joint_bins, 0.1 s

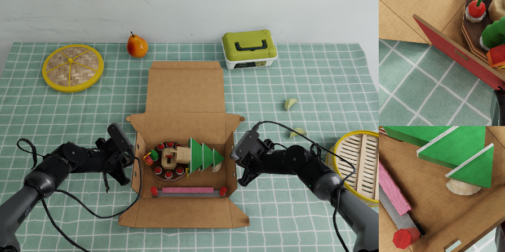R joints 13 85 -44 40 33 -70, 295 -146 89, 32 45 -84, 81 -59 0, 0. L joints -9 84 -44 -44 36 78, 299 160 89, 31 -46 -83, -82 -57 0, 0. Camera 0 -3 851, 47 0 -88, 0 -100 0

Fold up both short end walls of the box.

128 128 128 128 128 128 0 128 128 128 128 128 128 0
